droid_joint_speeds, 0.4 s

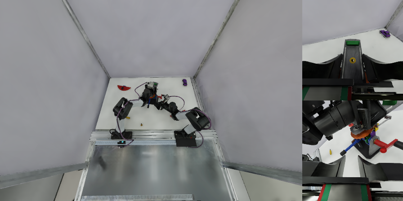R joints 34 89 20 61 -15 24, 287 -40 122, 65 75 -13, 64 -63 -44, 42. L joints -38 115 64 45 -17 -4, 470 -7 151, 92 -36 -11, -36 -93 3, 68. Camera -146 2 970, 49 1 -87, -1 -100 -2

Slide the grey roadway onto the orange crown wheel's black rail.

[0.00, 0.00, 0.00, 0.00, 0.00, 0.00, 0.53, 0.03, -0.03, -0.01, -0.05, 0.16, 0.01, 0.69]
